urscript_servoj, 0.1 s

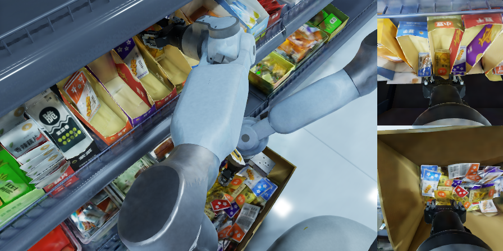R joints -10 71 -70 66 -57 25 -47, 411 -63 250, 7 2 -100, -9 100 2, 57. L joints -2 -84 48 -67 102 -7 58, 756 -70 652, 93 -2 -37, 3 100 1, 58. Camera 228 291 1179, 38 -37 -85, -69 -72 0
servoj([-0.1762, 1.2366, -1.2144, 1.1556, -1.0000, 0.4424, -0.8141]) # right
rq_move(113) # right
servoj([-0.0340, -1.4637, 0.8429, -1.1681, 1.7786, -0.1238, 1.0121]) # left
rq_move(112) # left

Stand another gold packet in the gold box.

rq_move(126) # right
servoj([-0.0471, -1.4626, 0.8799, -1.1638, 1.7507, -0.0988, 1.0078]) # left
rq_move(126) # left
